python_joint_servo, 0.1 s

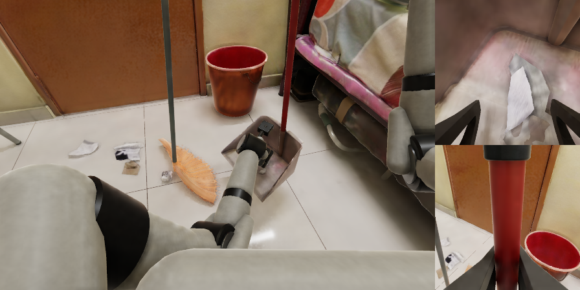R joints -37 16 8 -115 22 59 -39, 660 -102 729, 72 69 -13, 70 -71 8, 18. L joints 5 -26 -16 -79 -50 47 -31, 596 -88 185, 50 -36 -79, -60 -80 -2, 68. Torso joints 67. Base. Camera 64 56 798, 69 1 -73, 1 -100 0
right.servo_j([-0.646, 0.278, 0.142, -2.012, 0.385, 1.035, -0.689])
right.gripper.move(0.018)
left.servo_j([0.094, -0.460, -0.286, -1.386, -0.864, 0.824, -0.536])
left.gripper.move(0.068)
torso.move(0.067)
base.move(0.000, 0.000, 0.000)

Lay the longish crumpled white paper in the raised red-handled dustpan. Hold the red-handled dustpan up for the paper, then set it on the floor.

right.gripper.move(0.000)
left.servo_j([0.148, -0.388, -0.381, -1.577, -0.871, 0.943, -0.600])
left.gripper.move(0.077)
